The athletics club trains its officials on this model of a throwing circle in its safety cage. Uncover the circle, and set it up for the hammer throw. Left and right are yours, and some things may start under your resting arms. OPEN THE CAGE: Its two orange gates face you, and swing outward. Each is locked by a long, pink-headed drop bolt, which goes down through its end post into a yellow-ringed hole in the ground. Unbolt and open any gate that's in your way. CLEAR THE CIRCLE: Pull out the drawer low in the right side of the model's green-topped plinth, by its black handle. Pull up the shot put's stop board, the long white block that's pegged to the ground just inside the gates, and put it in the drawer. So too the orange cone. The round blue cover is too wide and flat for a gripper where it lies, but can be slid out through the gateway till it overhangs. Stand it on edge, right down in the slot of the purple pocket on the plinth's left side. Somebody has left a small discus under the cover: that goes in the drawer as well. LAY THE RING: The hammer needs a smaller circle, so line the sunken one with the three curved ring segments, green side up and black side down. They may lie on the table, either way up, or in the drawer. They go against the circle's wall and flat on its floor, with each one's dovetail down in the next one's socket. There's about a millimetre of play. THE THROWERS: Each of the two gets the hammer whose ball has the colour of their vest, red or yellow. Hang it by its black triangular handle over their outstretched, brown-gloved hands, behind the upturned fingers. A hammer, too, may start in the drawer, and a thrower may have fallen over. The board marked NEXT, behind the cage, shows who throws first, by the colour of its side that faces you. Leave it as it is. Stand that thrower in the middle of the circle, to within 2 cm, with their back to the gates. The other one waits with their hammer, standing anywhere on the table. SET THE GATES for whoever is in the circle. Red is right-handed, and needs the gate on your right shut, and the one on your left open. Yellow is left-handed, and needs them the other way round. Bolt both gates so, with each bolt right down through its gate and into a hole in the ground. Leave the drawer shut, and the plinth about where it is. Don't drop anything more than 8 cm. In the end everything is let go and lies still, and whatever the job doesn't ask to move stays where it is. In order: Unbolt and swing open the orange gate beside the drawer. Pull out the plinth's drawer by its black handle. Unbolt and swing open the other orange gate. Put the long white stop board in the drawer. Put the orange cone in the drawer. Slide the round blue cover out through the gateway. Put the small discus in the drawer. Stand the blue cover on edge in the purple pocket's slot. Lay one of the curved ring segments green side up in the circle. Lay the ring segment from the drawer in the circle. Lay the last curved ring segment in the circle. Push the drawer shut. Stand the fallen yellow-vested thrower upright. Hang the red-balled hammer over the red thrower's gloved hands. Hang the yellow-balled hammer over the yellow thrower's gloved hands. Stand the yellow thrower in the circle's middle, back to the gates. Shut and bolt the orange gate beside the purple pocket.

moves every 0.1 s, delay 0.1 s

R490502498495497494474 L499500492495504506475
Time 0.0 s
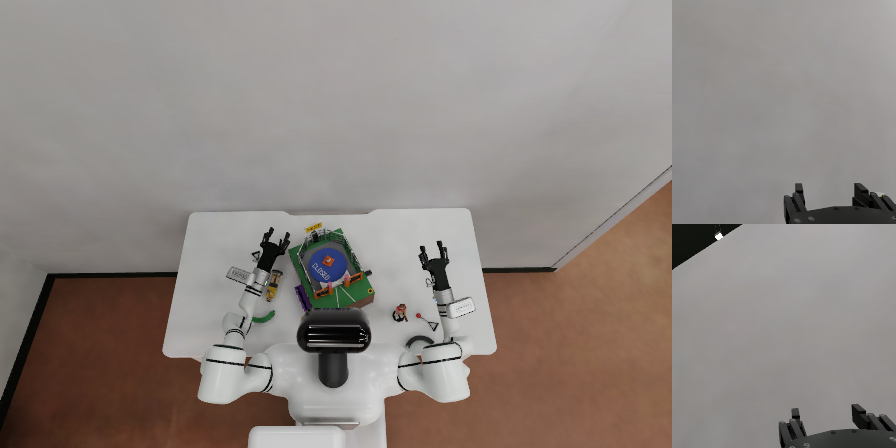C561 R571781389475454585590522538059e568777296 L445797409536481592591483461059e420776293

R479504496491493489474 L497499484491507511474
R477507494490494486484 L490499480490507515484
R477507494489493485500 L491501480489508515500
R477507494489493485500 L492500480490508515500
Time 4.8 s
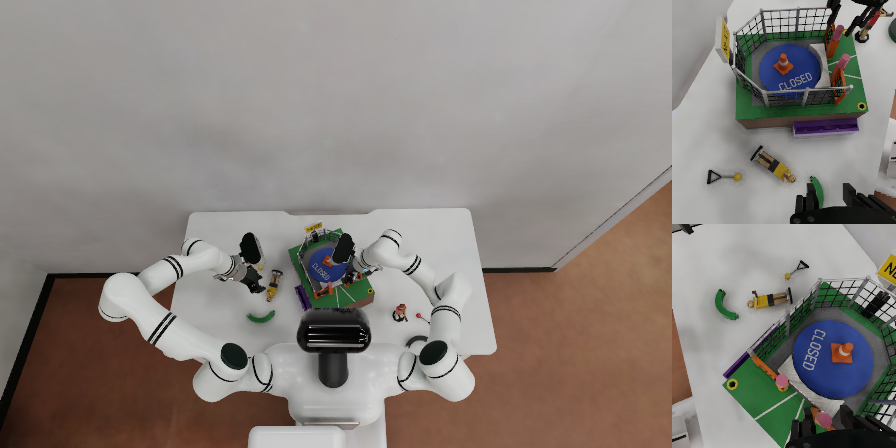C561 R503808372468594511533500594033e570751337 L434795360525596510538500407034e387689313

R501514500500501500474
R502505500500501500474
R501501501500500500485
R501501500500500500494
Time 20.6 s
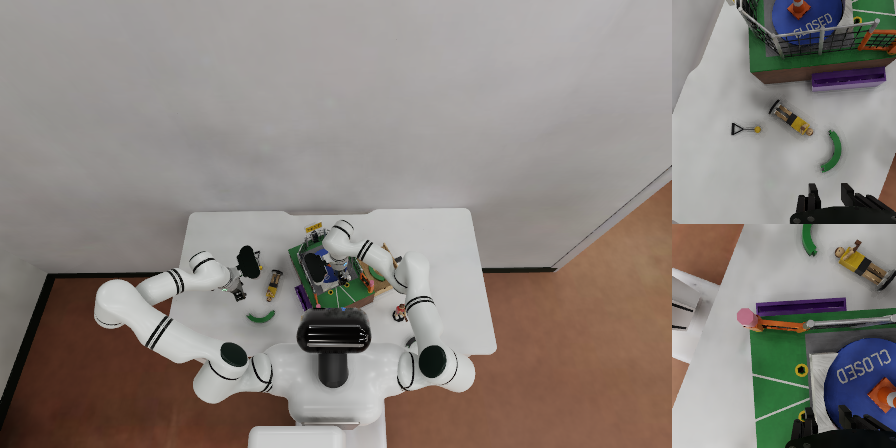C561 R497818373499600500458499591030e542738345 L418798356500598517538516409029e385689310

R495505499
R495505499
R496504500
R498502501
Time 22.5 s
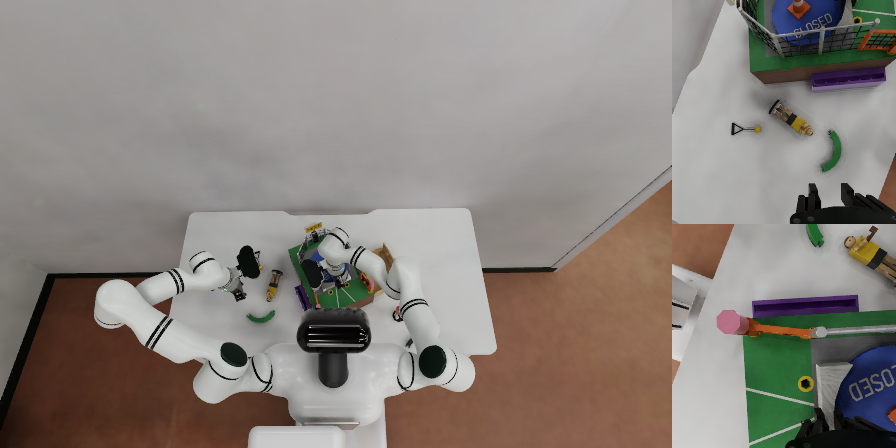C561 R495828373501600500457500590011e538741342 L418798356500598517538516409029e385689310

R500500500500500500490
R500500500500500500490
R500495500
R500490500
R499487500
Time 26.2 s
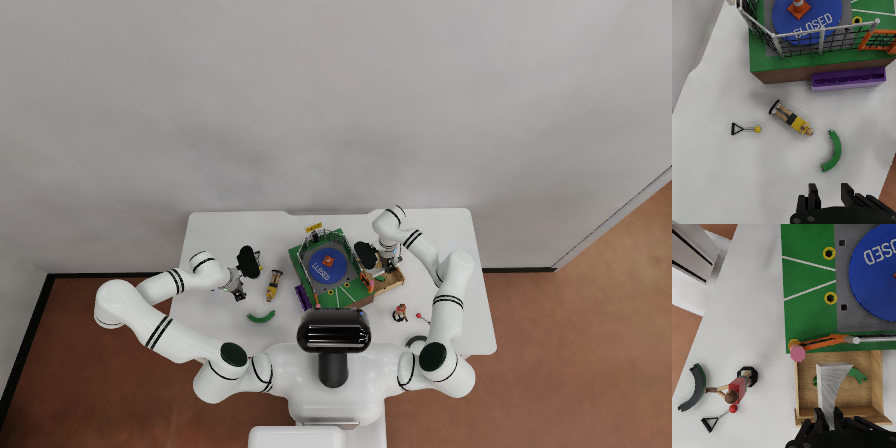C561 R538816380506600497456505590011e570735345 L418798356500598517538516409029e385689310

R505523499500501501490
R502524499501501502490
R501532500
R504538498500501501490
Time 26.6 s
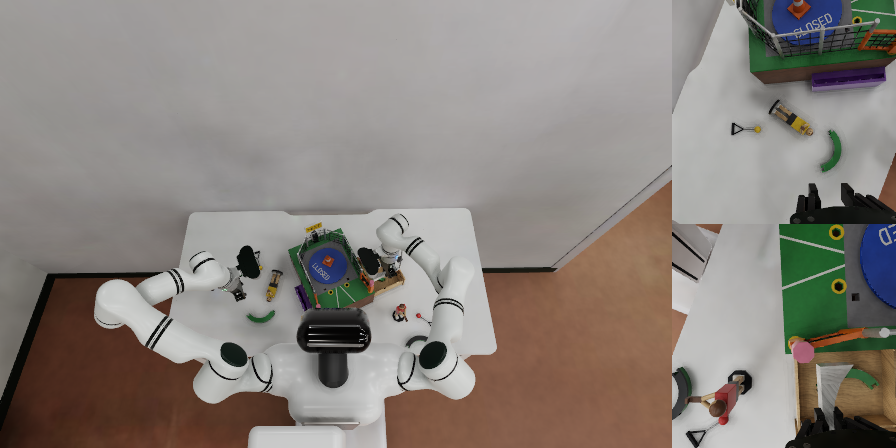C561 R539827381504600498456503590011e571741342 L418798356500598517538516409029e385689310

R502523499
R501520498
R500523499500500502490
R501523497
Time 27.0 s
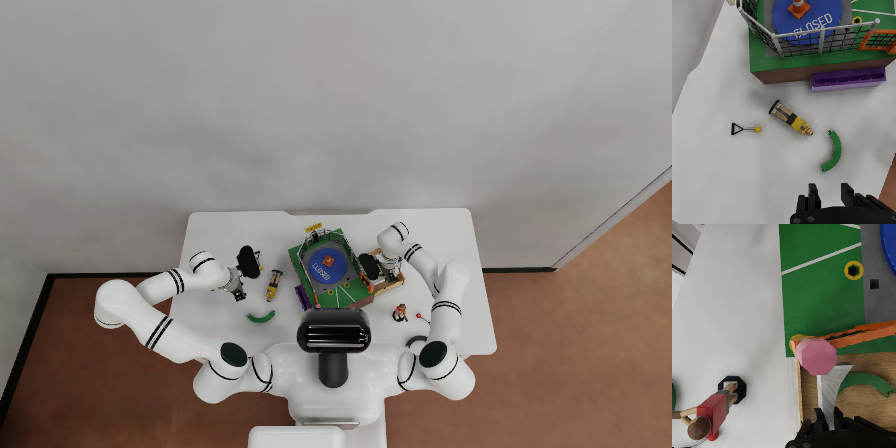C561 R540836381503600499457502590011e570745341 L418798356500598517538516409029e385689310

R502519499
R500511499
R501509498
R501510499
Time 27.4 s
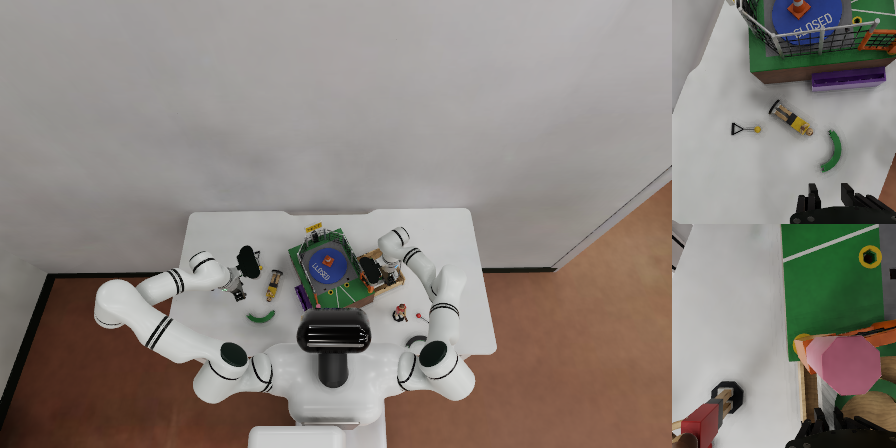C561 R540844380501600498457502590011e568748339 L418798356500598517538516409029e385689310

R501510498
R501509499
R501509499
R501508499
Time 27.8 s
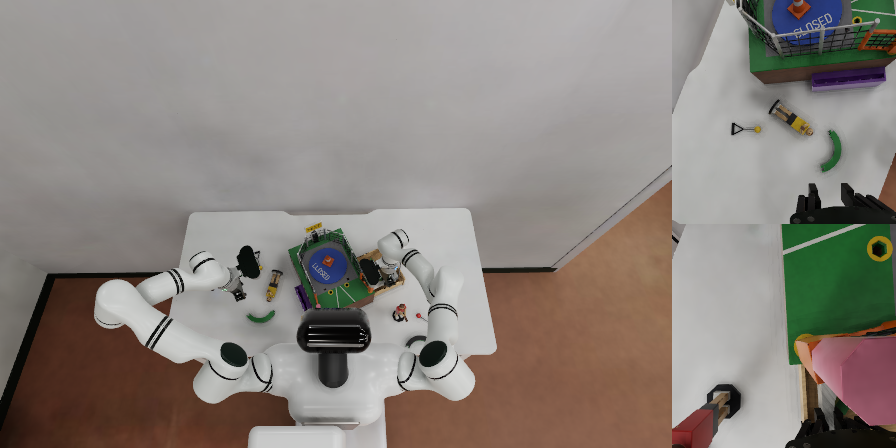C561 R540847380501600498457502590011e567749339 L418798356500598517538516409029e385689310

R500508499
R501506499
R501503500500500500514
R501502500500500500507
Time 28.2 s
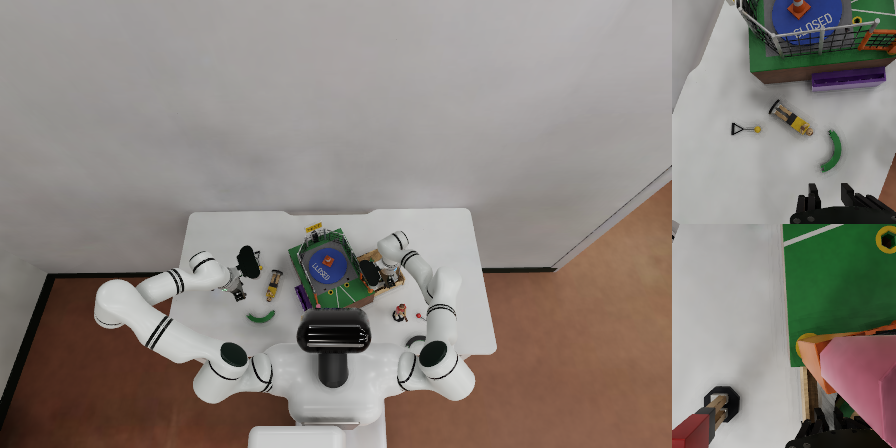C561 R540849380501600498457502590012e566750339 L418798356500598517538516409029e385689310

hold
hold
hold
hold
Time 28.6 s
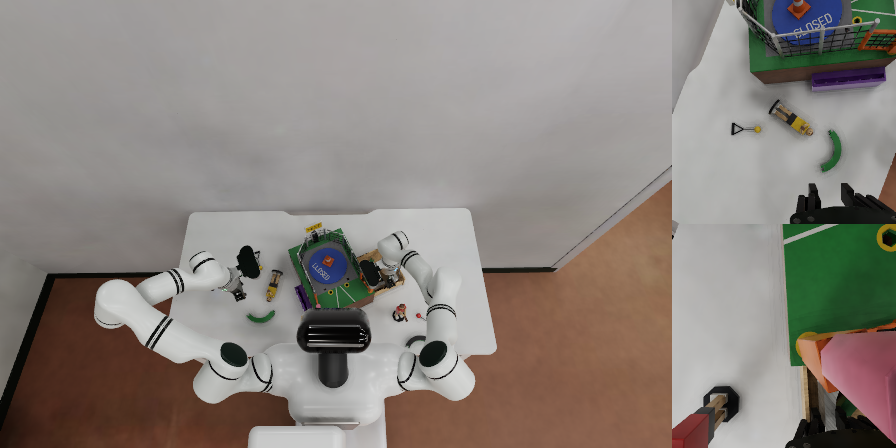C561 R540849380501600498457502590018e566750339 L418798356500598517538516409029e385689310

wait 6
R500480502501503501500
R500461504501506502500
R499452510502511503516
R498452512502516505516
R492453513503516506510
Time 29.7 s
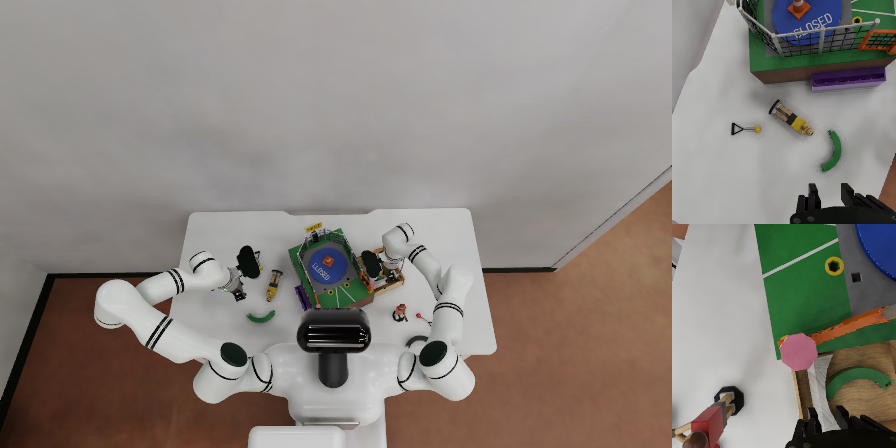C561 R540835382497600499470500596028e572745340 L418798356500598517538516409030e385689310

R489455512503517505500
R482459510503516505500
R480463510503516505500
R476468507503516505500
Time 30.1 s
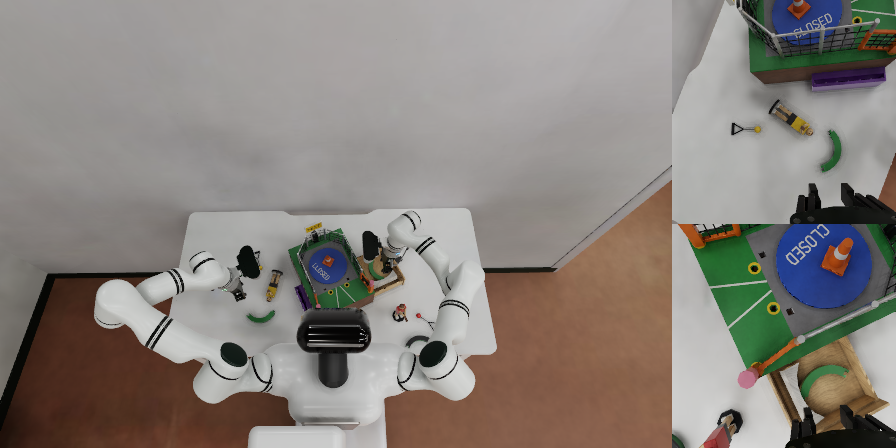C561 R535818386490599505498495600033e576740341 L418798356500598517538516409030e385689310

R474471506503516505500
R471476505503515505500
R469480504504516505500
R467486502504516505500e485507502
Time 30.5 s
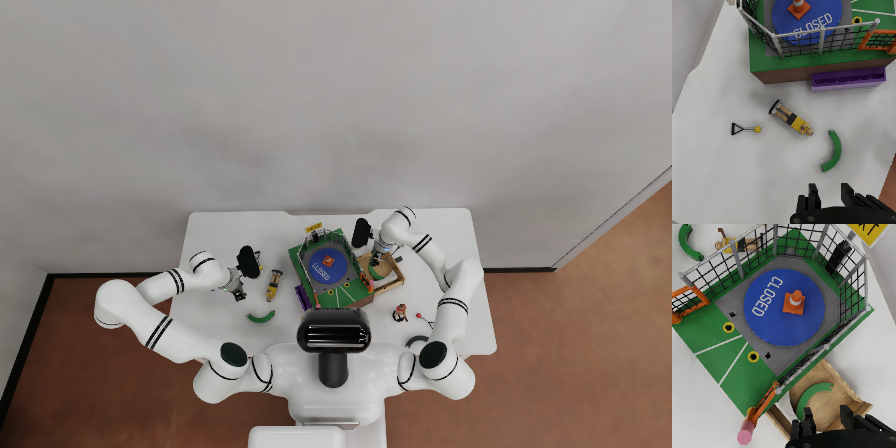C561 R525808388485598512525492597033e574738342 L418798356500598517538516409030e385689310

R466489502503515505500
R466493501503515505500
R466495501503515505500
R467500501503515505500
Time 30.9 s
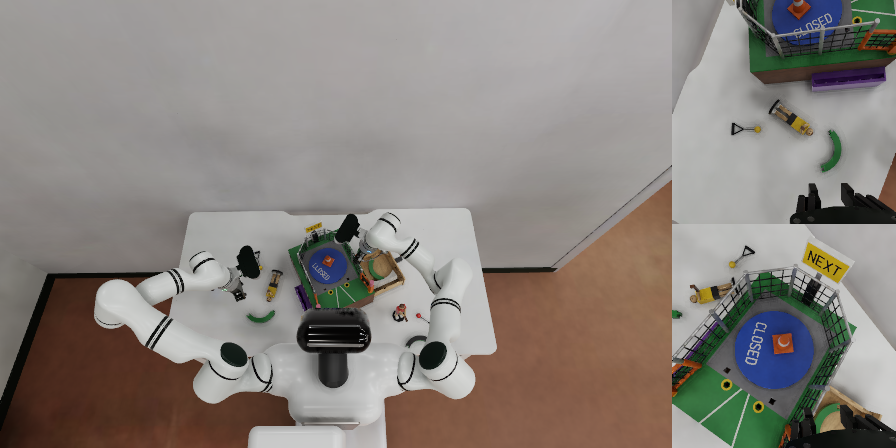C561 R512805389482596520550492586033e567741343 L418798356500598517538516409030e385689310

R469502502504516505500
R471505501504516505500
R472507501503515505500
R474509501503515505500
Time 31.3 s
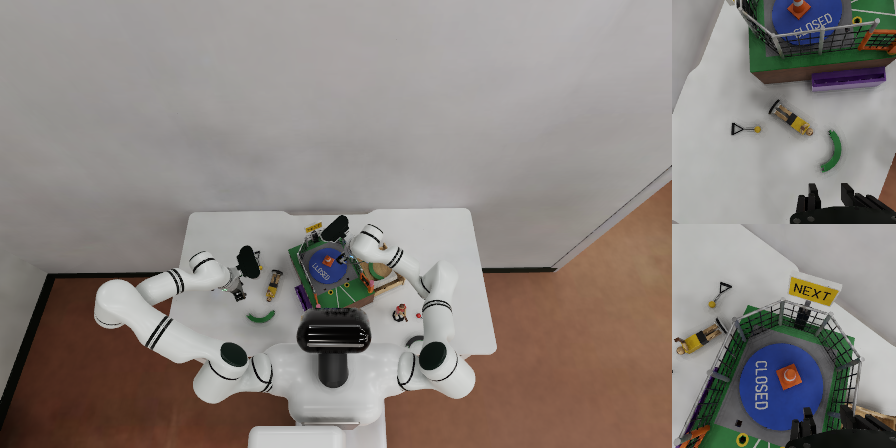C561 R500807389481594529571493570033e560746342 L418798356500598517538516409030e385689310

R478510502503515504500
R486506501502508502500
R489506502502508502500
R490507504502511503500
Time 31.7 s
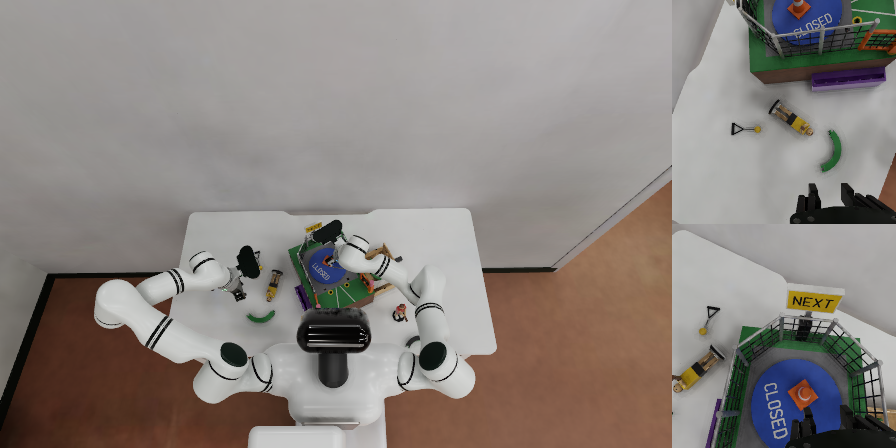C561 R493810390482592535584496554033e553750340 L418798356500598517538516409030e385689310

R489508501502509502500
R494504501501505501500
R494503501501504501500e499495503
R495503503502506502500e500494504
